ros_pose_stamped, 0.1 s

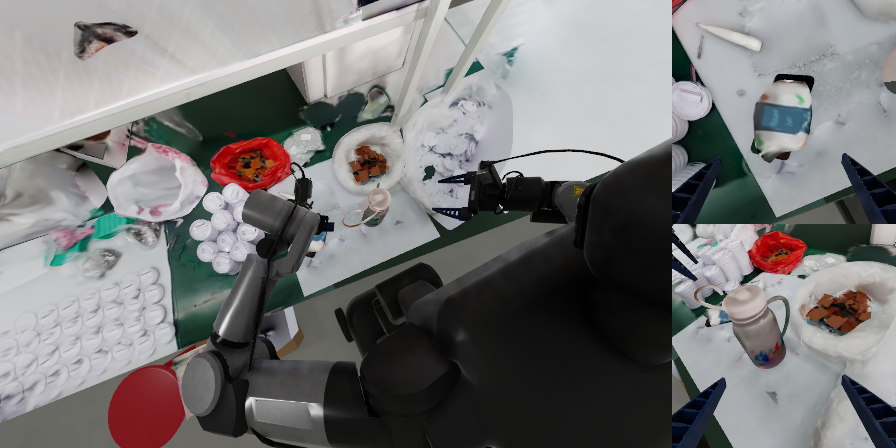R 248 -154 181, 54 67 -51, 66 -71 -24, 101. L 339 243 174, 18 -10 -98, -46 -89 0, 101. Camera 168 230 839, 21 -10 -97, -44 -90 0
right_pose: {position: {x: 0.2480, y: -0.1536, z: 0.1810}, orientation: {x: -0.829, y: -0.261, z: -0.412, w: 0.273}}
right_gripper: {position: 0.1010}
left_pose: {position: {x: 0.3390, y: 0.2430, z: 0.1740}, orientation: {x: 0.966, y: -0.238, z: 0.100, w: 0.025}}
left_gripper: {position: 0.1010}

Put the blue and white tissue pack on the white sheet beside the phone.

right_pose: {position: {x: 0.2438, y: -0.1456, z: 0.1777}, orientation: {x: -0.828, y: -0.269, z: -0.403, w: 0.283}}
left_pose: {position: {x: 0.3360, y: 0.2409, z: 0.1711}, orientation: {x: 0.966, y: -0.243, z: 0.083, w: 0.021}}
